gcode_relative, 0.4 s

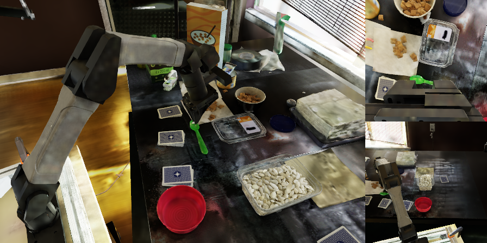R 484 90 67, 32 -3 -95, -6 -100 1, 9. Camera 157 -400 564, 38 66 -65, 86 -51 -3

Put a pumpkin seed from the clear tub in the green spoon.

G91 G1 X-0.9 Y8.1 Z-12.9 A-0.1 B0.4 C-0.3 S0.0
